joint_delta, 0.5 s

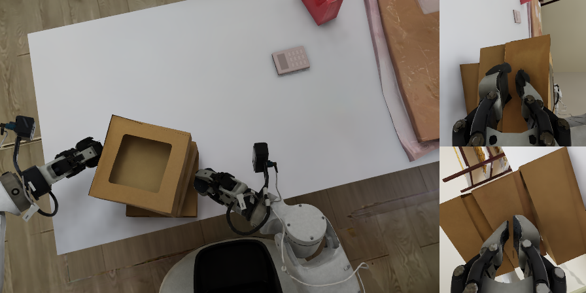R joints -104 -92 73 -114 -3 25 31, 357 49 112, 63 73 -27, -40 0 -92, 6. L joints 82 -47 -90 -92 -18 -8 -62, 434 246 172, 45 -83 -33, -13 -43 89, 7. Camera 245 22 881, 21 -3 -98, -16 -99 0

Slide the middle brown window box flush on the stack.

R518489488519493502495501 L520505488444497535518499
